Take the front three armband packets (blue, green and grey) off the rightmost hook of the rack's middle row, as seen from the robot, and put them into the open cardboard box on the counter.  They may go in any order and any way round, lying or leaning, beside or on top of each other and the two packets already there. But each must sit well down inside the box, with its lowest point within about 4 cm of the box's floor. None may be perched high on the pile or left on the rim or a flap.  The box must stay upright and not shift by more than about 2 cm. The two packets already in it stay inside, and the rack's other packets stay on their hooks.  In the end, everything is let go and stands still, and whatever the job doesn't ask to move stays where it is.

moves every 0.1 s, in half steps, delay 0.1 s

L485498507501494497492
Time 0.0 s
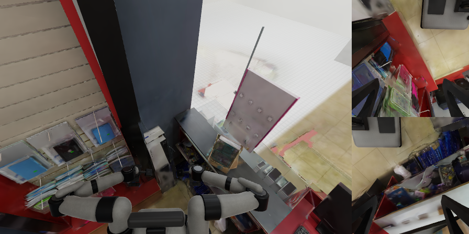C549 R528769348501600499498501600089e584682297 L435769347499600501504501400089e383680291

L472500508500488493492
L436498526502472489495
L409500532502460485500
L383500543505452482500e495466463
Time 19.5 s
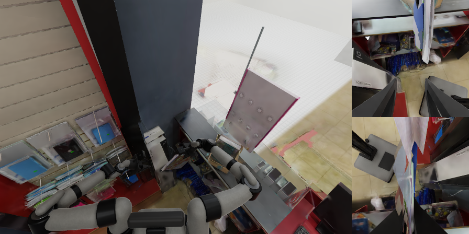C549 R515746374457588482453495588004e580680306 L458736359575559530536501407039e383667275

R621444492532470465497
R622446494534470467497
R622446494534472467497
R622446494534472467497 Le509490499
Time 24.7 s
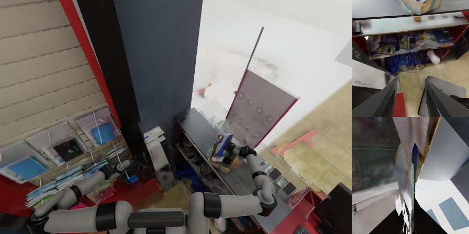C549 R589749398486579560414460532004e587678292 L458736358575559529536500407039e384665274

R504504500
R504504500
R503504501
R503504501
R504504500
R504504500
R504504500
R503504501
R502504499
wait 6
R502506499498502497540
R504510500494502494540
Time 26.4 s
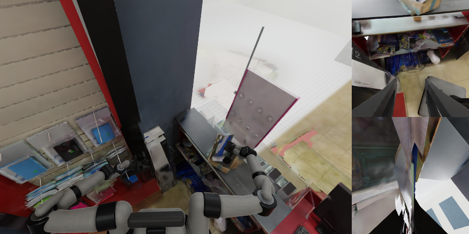C549 R589749398486579560414460532009e587679292 L458736358575559529536500407039e384665274

R506512498490504492540
R502514499489504490540
R505512497489504490532
R505512497489502490517
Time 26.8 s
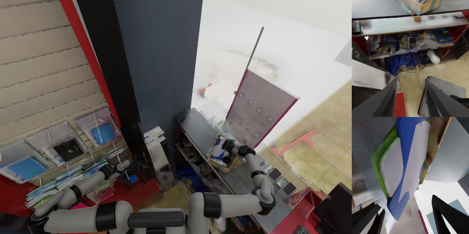C549 R591752398493583556413468537075e587679294 L458736358575559529536500407039e384665274

R505514497486504490500
R502514496486504490500
R501510497490502492500
R501508497491502494500
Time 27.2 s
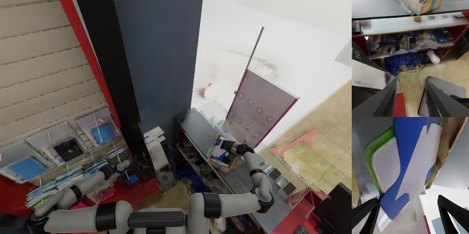C549 R592754398500587550412477541079e586680295 L458736358575559529536500407039e384665274

R500494496493502497500
R496476493
R495458489
R497452483
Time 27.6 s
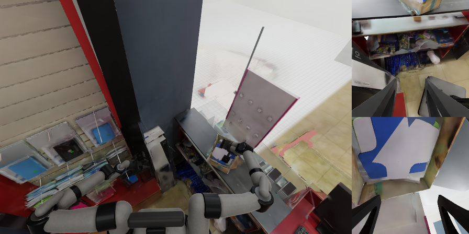C549 R591751397501588548412478542079e586678294 L458736358575559529536500407039e384665274

R490444473
R485438465
R481434462
R484432463
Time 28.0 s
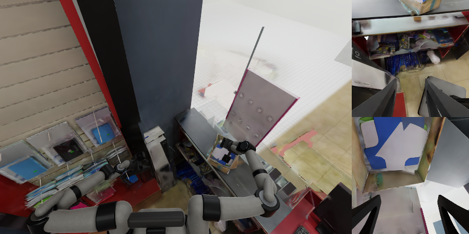C549 R588739392501588548412478542079e586671289 L458736358575559529536500407039e384665274

R485452469
R491470475
R496490486
R498502489
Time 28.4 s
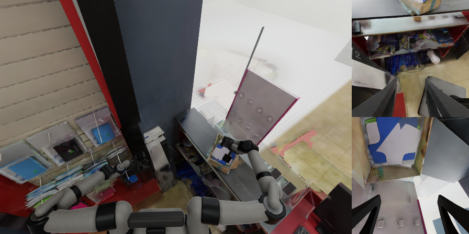C549 R586731389502587549412478542079e586665283 L458736358575559529536500407039e384665274

R498506494
R498506494
R498506494
R498504494
R498504494
R500504496
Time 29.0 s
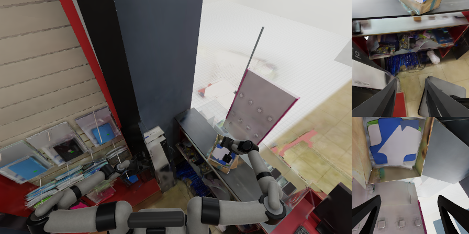C549 R586731388502588548412479542079e585665283 L458736358575559529536500407039e384665274

R500504496
R498504497
R498502497
R498502497
R498504497
R498504497
R500504496
R500504496
R498502497
R498502497
R498504497
R498502497
R498502497
R498504497
R498504497
R498504497
R498502497
R498502497
R498502497
R498502497
R498502497
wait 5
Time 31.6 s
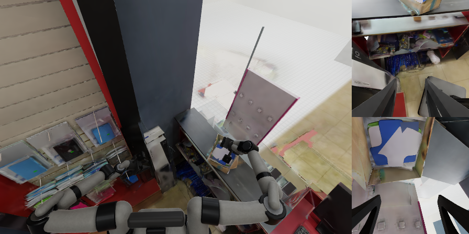C549 R586731388502588547412479542079e585665283 L458736358575559529536500407039e384665274

hold
hold
hold
hold
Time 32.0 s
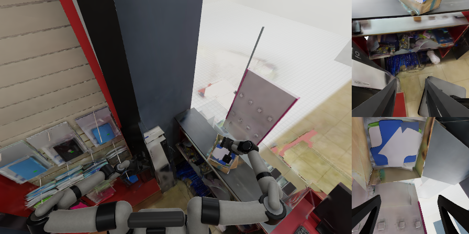C549 R586731388502588547412479542079e585665283 L458736358575559529536500407039e384665274

done
